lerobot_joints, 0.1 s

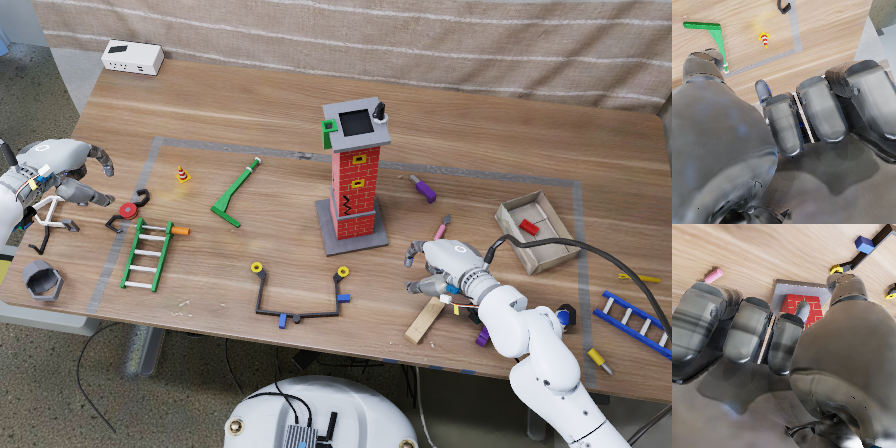R joints -70 -64 -5 -131 -12 -19 25, 463 -152 141, 0 38 -92, -100 1 0, 30, tips -49 -143 233, -47 -182 234, -20 -142 135, 1 -143 131, 21 -149 124. L joints 88 70 -40 -122 10 18 -40, 506 400 284, 9 -11 -99, 94 35 5, 41, tips -67 141 220, -68 193 221, -32 149 122, -11 151 120, 9 156 112. Camera 32 -62 1116, 47 6 -88, 12 -99 0
{"right_j1.pos": -69.8, "right_j2.pos": -63.8, "right_j3.pos": -4.6, "right_j4.pos": -131.2, "right_j5.pos": -11.6, "right_j6.pos": -18.6, "right_j7.pos": 25.3, "right_grip.pos": 32, "right_thumb_x.pos": -48.8, "right_thumb_y.pos": -143.1, "right_thumb_z.pos": 233.5, "right_index_x.pos": -47.4, "right_index_y.pos": -181.7, "right_index_z.pos": 234.1, "right_middle_x.pos": -20.0, "right_middle_y.pos": -142.5, "right_middle_z.pos": 134.6, "right_ring_x.pos": 1.0, "right_ring_y.pos": -143.4, "right_ring_z.pos": 131.3, "right_little_x.pos": 20.7, "right_little_y.pos": -148.9, "right_little_z.pos": 123.7, "left_j1.pos": 88.1, "left_j2.pos": 69.8, "left_j3.pos": -40.2, "left_j4.pos": -121.7, "left_j5.pos": 10.3, "left_j6.pos": 17.6, "left_j7.pos": -40.1, "left_grip.pos": 43, "left_thumb_x.pos": -67.2, "left_thumb_y.pos": 141.0, "left_thumb_z.pos": 219.8, "left_index_x.pos": -68.1, "left_index_y.pos": 192.7, "left_index_z.pos": 220.5, "left_middle_x.pos": -31.6, "left_middle_y.pos": 148.8, "left_middle_z.pos": 122.2, "left_ring_x.pos": -10.8, "left_ring_y.pos": 150.9, "left_ring_z.pos": 119.9, "left_little_x.pos": 9.0, "left_little_y.pos": 156.3, "left_little_z.pos": 112.5}

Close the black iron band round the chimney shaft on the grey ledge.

{"right_j1.pos": -65.9, "right_j2.pos": -61.3, "right_j3.pos": -11.1, "right_j4.pos": -128.8, "right_j5.pos": -13.7, "right_j6.pos": -16.3, "right_j7.pos": 24.0, "right_grip.pos": 31, "right_thumb_x.pos": -48.8, "right_thumb_y.pos": -143.1, "right_thumb_z.pos": 233.5, "right_index_x.pos": -47.5, "right_index_y.pos": -181.7, "right_index_z.pos": 234.1, "right_middle_x.pos": -20.0, "right_middle_y.pos": -142.5, "right_middle_z.pos": 134.6, "right_ring_x.pos": 1.0, "right_ring_y.pos": -143.4, "right_ring_z.pos": 131.3, "right_little_x.pos": 20.7, "right_little_y.pos": -148.9, "right_little_z.pos": 123.7, "left_j1.pos": 88.1, "left_j2.pos": 69.8, "left_j3.pos": -40.2, "left_j4.pos": -121.7, "left_j5.pos": 10.3, "left_j6.pos": 17.6, "left_j7.pos": -40.1, "left_grip.pos": 42, "left_thumb_x.pos": -67.2, "left_thumb_y.pos": 140.9, "left_thumb_z.pos": 219.8, "left_index_x.pos": -68.1, "left_index_y.pos": 192.8, "left_index_z.pos": 220.5, "left_middle_x.pos": -31.6, "left_middle_y.pos": 148.8, "left_middle_z.pos": 122.2, "left_ring_x.pos": -10.8, "left_ring_y.pos": 150.9, "left_ring_z.pos": 119.9, "left_little_x.pos": 9.0, "left_little_y.pos": 156.3, "left_little_z.pos": 112.5}
